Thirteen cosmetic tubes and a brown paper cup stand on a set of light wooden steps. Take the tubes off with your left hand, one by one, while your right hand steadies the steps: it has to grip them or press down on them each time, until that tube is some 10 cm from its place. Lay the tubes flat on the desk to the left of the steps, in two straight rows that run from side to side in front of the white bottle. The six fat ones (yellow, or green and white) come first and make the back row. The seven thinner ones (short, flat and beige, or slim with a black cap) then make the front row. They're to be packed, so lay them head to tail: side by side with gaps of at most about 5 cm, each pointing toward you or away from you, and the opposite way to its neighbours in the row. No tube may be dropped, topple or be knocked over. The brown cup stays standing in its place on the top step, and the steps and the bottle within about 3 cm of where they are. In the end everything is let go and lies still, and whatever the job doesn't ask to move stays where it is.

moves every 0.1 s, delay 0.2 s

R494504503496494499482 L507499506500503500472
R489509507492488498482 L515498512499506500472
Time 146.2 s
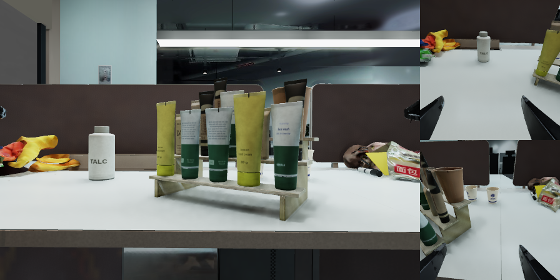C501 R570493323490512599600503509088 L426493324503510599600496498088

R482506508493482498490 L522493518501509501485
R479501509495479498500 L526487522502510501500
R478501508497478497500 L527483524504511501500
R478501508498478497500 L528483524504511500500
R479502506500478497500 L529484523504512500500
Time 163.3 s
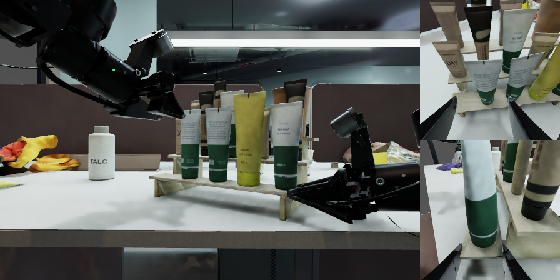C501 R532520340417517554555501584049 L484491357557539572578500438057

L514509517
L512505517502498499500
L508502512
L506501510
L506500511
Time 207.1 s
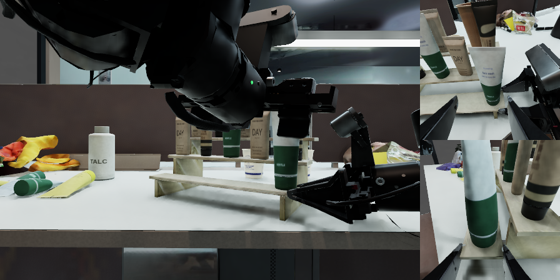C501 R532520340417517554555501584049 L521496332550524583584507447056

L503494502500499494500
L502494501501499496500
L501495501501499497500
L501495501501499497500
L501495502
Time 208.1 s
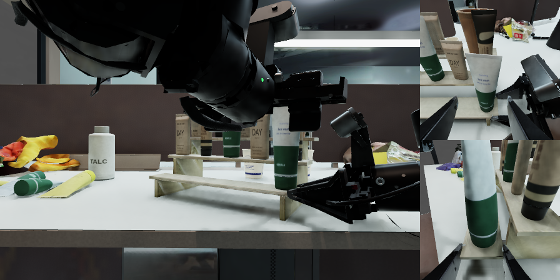C501 R532520340417517554555501584049 L523495332551520583585501448056

L505501508
L509503515
L511504519
L510504518
L508503511
L506504508501501501500
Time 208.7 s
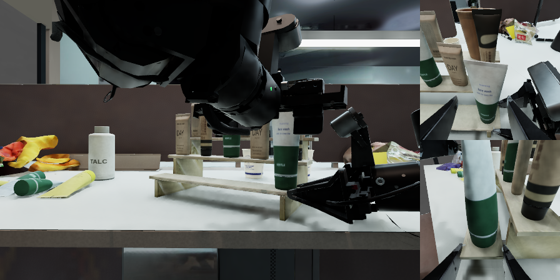C501 R532520340417517554555501584049 L526495338550520584586500449056

L506503508
L506503509
L505501508
L503501504
L503500504
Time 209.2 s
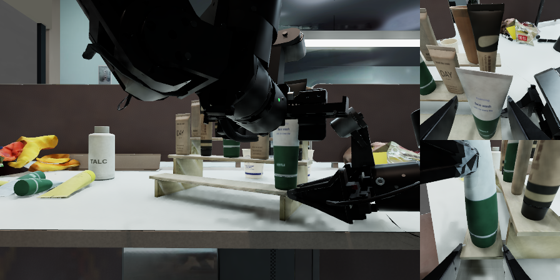C501 R532520340417517554555501584049 L529497343550519585586500449056

L505500505501501500500
L504501506
L502501504500501501494
L501499502500501500494
L501499500500501501488
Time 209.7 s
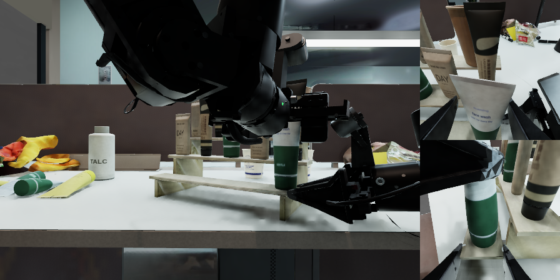C501 R532520340417517554555501584049 L531497345550518585586500449054

L500499500500501501488
L500500500500501501488
L500500500500501501488
L500500500500501501494
L500500500500501501494
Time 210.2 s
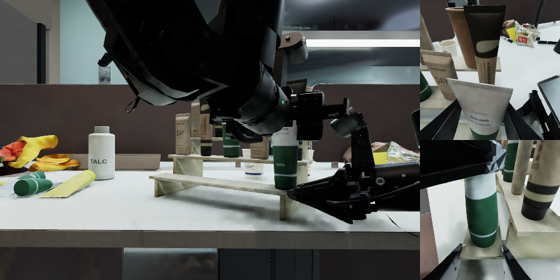C501 R532520340417517554555501584049 L531497345550518585586500449045

L496493495500501501494
L492486489499500501504
L484483483496498502500
L478482480493496503500
L470493492490493505500
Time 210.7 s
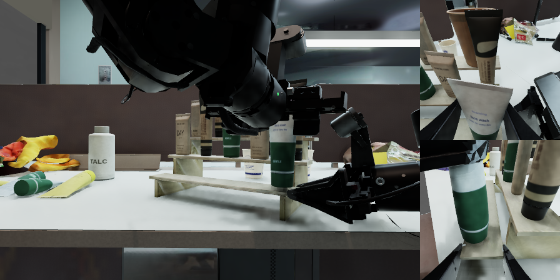C501 R532520340417517554555501584049 L529494342551521583585501448045

L465503503488492506500
L463510512487492507500
L464510516487493506500
L469508518487494505500
L471506519488494504500
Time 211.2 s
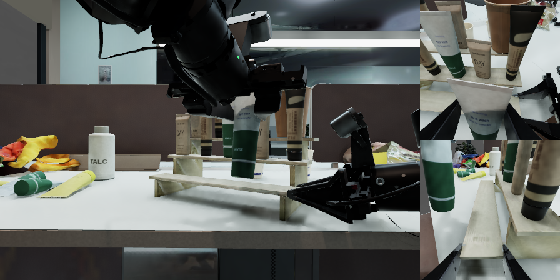C501 R532520340417517554555501584049 L514493342540540583590502456045

L471506519489494503500
L471507518489495503500
L472506519489495503500
L472506519488495503500
L471507519488494503500
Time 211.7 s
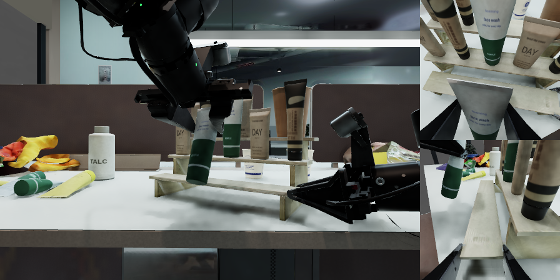C501 R532520340417517554555501584049 L499498351528559576593501465045

L471510518488494504500
L471510518488495504500
L471510518488495503500
L471510518487495503500
L471510518487495503500
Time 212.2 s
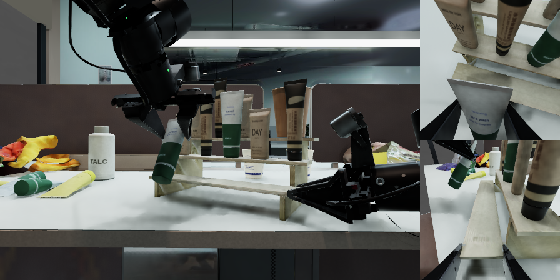C501 R532520340417517554555501584049 L484501361518574565597500474045

L471510518487495503500
L471510518487496503500
L471510517487496503500
L471510516487496503500
L471510516487495502500
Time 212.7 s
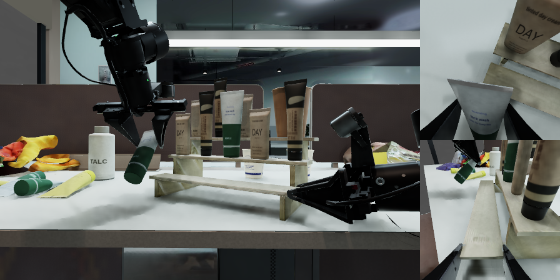C501 R532520340417517554555501584049 L469505371509586550599499483045

L471510515487495502500
L470510515486496502500
L470510515486496502500
L470511514486496502500
L470512512485495501500
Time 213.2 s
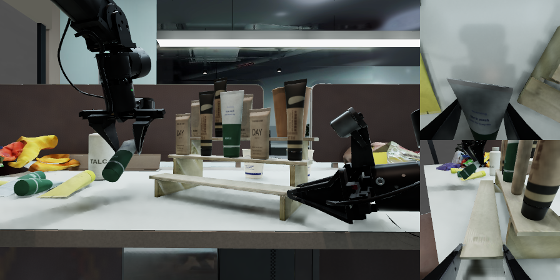C501 R532520340417517554555501584049 L455509381503594533600499492045

L474517508486496501500
L477521503488498501500
L488514499492500500500
L493513497495500500500
L495515497497500500500
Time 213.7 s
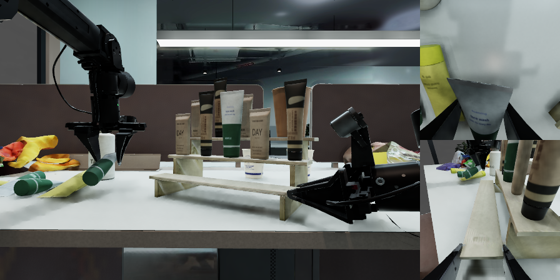C501 R532520340417517554555501584049 L442516388500599515600500500045

L496514497
L497513500
L498512502
L499513502
L499511501
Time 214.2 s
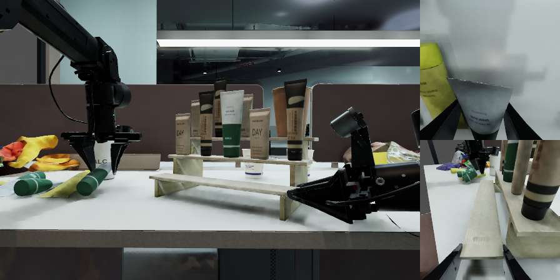C501 R532520340417517554555501584049 L440522388500599512600500500045

L499511501
L500512500
L499512500
L499512500
L499510499
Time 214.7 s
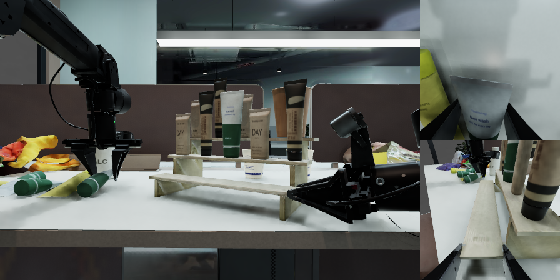C501 R532520340417517554555501584049 L440525389501599513600499500045

L499507498
L499505498
L499504498
L499504498
L499503498
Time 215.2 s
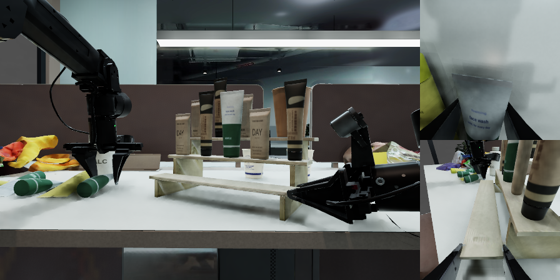C501 R532520340417517554555501584049 L440527390501599513600499500045

L499502498
L499501498
L499501498
L499501499
hold
hold
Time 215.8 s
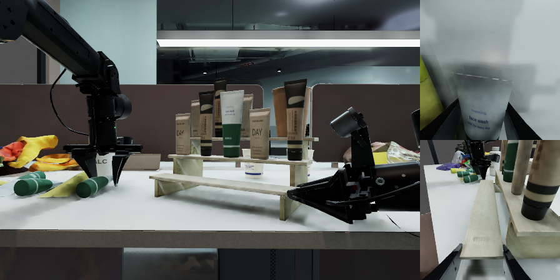C501 R532520340417517554555501584049 L440528389500599512600500500045

hold
hold
L500499500500500500514
L500499500500500500511
L500499500500500500506
hold
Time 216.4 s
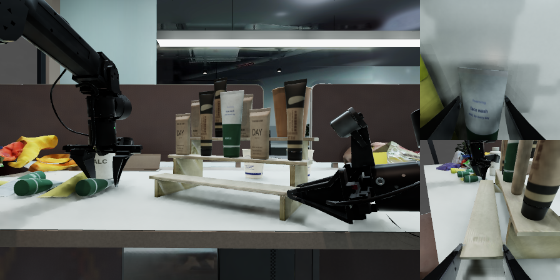C501 R532520340417517554555501584049 L440528389500599511600500500052

L501491500
L503482500
L509474497503502500500
L515473492506503500500
L523472490510506499500
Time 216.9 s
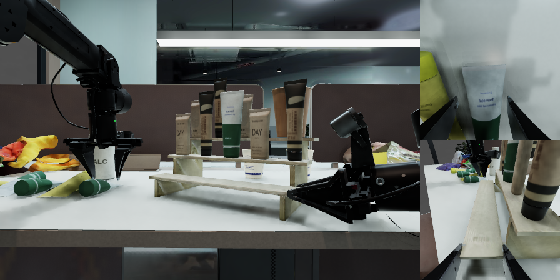C501 R532520340417517554555501584049 L440524389500599512600500499055

L527472492515507498500
L529476491516507498500
L529476492516507498500
L529476492516508498500
L528476491516508497500
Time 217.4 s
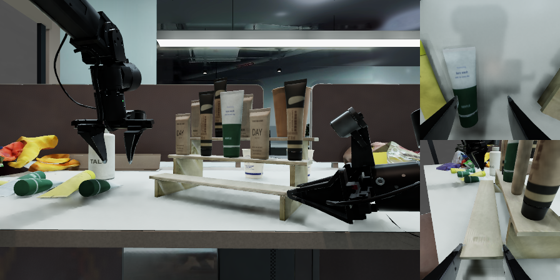C501 R532520340417517554555501584049 L451513382503596527599500489055

L528476491516507497500
L529475492516507496500
L529476491516507496500
L529476490516508496500
L529475490515508495500
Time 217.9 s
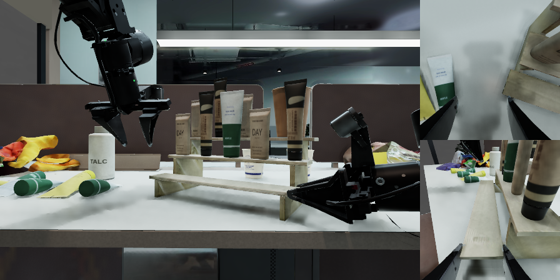C501 R532520340417517554555501584049 L463504376510589545598500478055

L529475490515508495500
L529475490515507494500
L530475489515507494500
L530475489515507493500
L530475489515508493500
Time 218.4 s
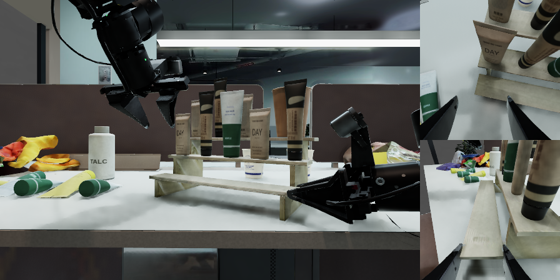C501 R532520340417517554555501584049 L477494369524575562594500465055

L531476490515508493500
L531477490516508493500
L521484495511505494500
L519486497510504494500
L521488497510504494500
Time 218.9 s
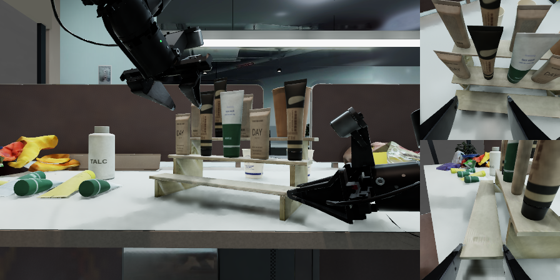C501 R532520340417517554555501584049 L490485363538559571588500453055

L523488495510505494500
L516489498507504495500
L513492500506503496500
L513495500506503496500
L514497500505503496500
